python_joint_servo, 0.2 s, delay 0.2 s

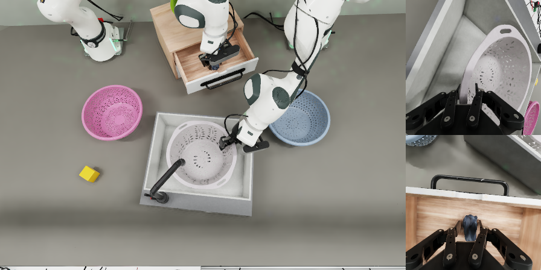R joints 66 21 5 -114 -2 135 46, 191 48 134, -1 0 -100, 46 -89 -1, 52. L joints -30 35 -9 -111 -41 165 -18, 551 86 71, 16 -43 -89, 31 -83 46, 39. Camera 843 23 1026, -34 -3 -94, 1 100 -4
right.servo_j([1.150, 0.361, 0.086, -1.993, -0.032, 2.348, 0.798])
right.gripper.move(0.052)
left.servo_j([-0.517, 0.606, -0.158, -1.940, -0.724, 2.887, -0.316])
left.gripper.move(0.039)

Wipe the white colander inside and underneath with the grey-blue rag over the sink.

right.servo_j([1.152, 0.351, 0.086, -2.004, -0.052, 2.352, 0.812])
right.gripper.move(0.051)
left.servo_j([-0.504, 0.613, -0.169, -1.935, -0.730, 2.888, -0.301])
left.gripper.move(0.040)
